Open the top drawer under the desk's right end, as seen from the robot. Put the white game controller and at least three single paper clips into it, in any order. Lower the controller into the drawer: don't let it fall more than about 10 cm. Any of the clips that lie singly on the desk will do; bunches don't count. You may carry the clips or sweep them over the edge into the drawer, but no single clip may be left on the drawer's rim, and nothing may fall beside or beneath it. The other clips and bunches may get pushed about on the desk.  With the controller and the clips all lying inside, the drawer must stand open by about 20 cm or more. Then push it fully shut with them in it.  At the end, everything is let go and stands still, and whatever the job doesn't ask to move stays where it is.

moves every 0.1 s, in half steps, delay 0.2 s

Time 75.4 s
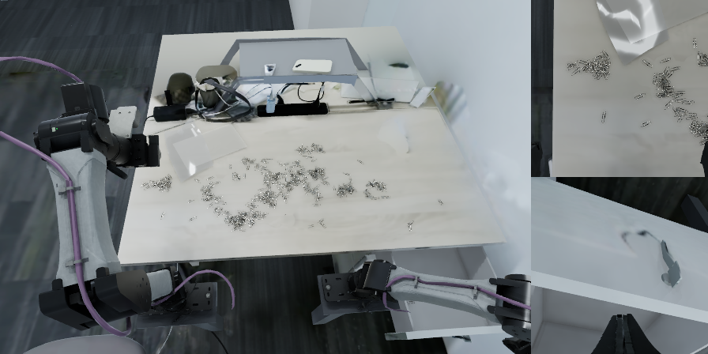C559 R661721248492591540403503475000 L430642346497587549600500505090

R496594513558530514500
R502584519549524509500
R505540534534516504500
R510508538523512498500
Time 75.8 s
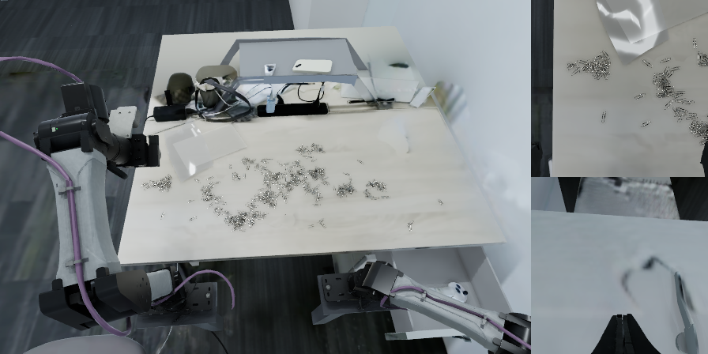C559 R660742247493579561400498491000 L430642346497587549600500505090

R507484548515508496500
R505480552513506497500
R512472553506502496500
R526460547503502490500
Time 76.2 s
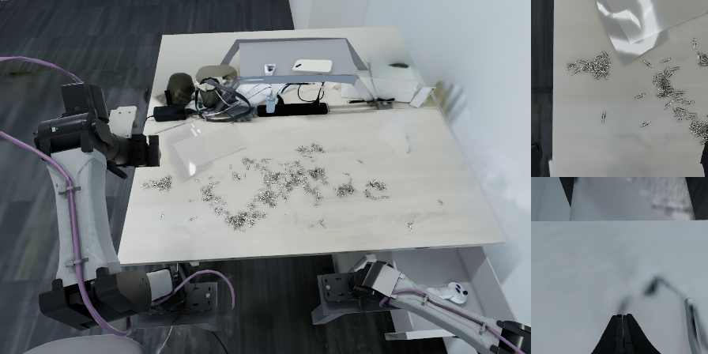C559 R657746253493574567400495494000 L430642346497587549600500505090

R530456542501504489500
R528458547503506490500
R522460567508504493500
R520460586512504495500
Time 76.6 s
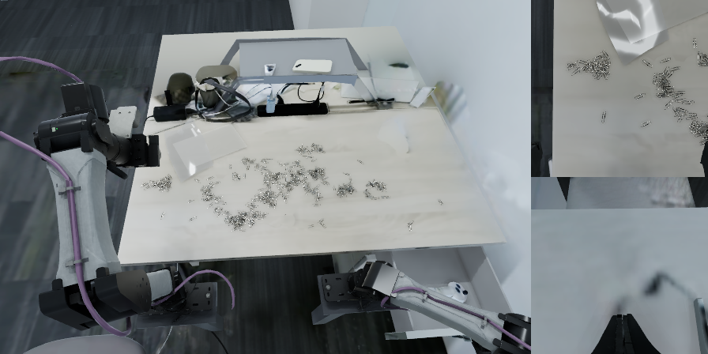C559 R658746256495577564400498495000 L430642346497587549600500505090

R521460609516504495500
R521460623521504495500
R521458640526506493500
R520458651530506493500
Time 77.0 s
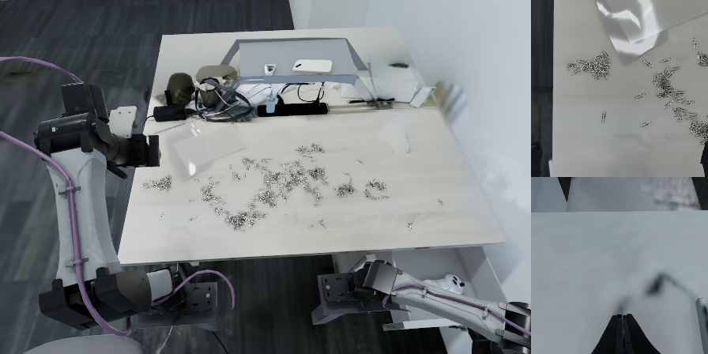C559 R657746265495578562400497495000 L430642346497587549600500505090

R519456659532508494500
R520454660534508495500
R520454660534508495500
R519454657534506495500
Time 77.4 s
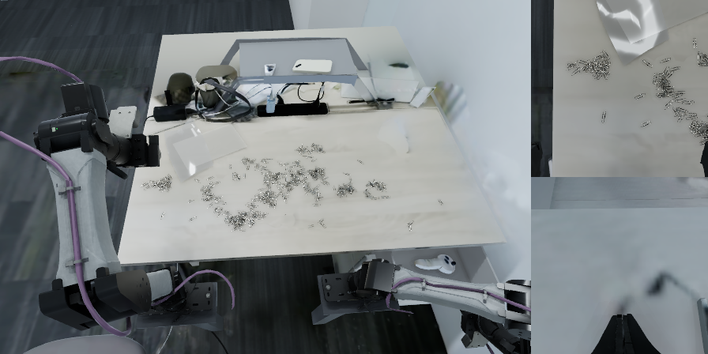C559 R656746287494574567400497495000 L430642346497587549600500505090

R515452648531504496500
R510452641530504495500
R511452617527504496500
R511452598524504496500
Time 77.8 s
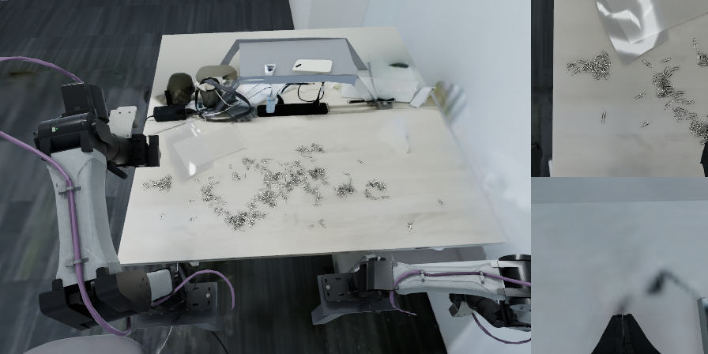C559 R655746307494570572400497494000 L430642346497587549600500505090

R511454580523504498500
R512454569520502496500
R509454563518500496500
R506454559518498496500
